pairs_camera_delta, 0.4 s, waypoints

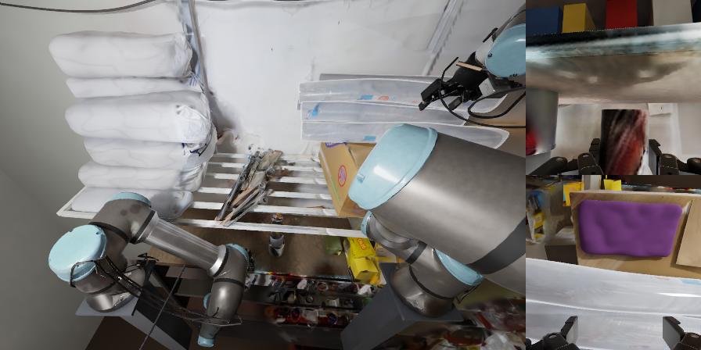R 539 -210 635, 2 36 93, -100 0 3, 87. L -96 480 1223, 22 -46 86, -97 -15 17, 51. Camera 1236, -1 -76 -65

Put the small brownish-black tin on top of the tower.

R: grip=+1 | L: position x=+102 y=-154 z=-108 rotation rx=+0.4 ry=+0.3 rz=-0.4 grip=-40
